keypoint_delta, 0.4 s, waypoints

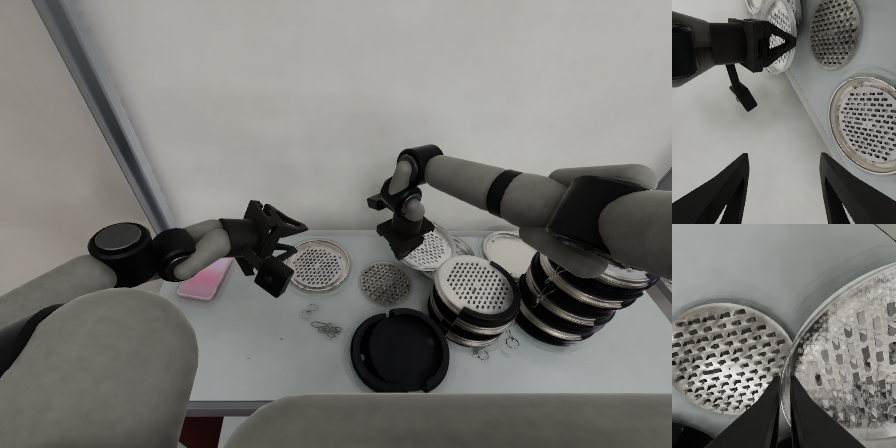R 153 561 468, 3 100 2, 86 -3 51, 6. L -59 421 384, 73 50 47, -40 86 -30, 45. Base. Camera 618, 2 71 71, 100 -2 0

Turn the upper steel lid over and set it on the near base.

R471488485490498500475501499 L504502503501501501500500502
